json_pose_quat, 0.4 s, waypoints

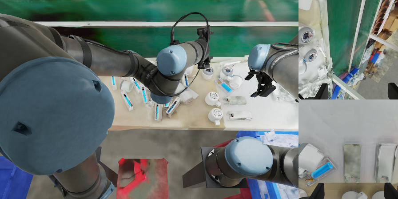R 310 -437 124, 0 17 -98, -100 0 0, 88. L 408 -236 280, 68 -60 -42, 60 13 79, 87. Camera -118 6 753, 51 0 -86, 0 -100 0
{"right": {"position": [0.310, -0.437, 0.124], "rotation": [0.062, -0.705, 0.704, 0.062], "gripper": 0.088}, "left": {"position": [0.408, -0.236, 0.280], "rotation": [0.532, 0.654, 0.530, 0.090], "gripper": 0.087}}

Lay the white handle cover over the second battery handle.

{"done": true}
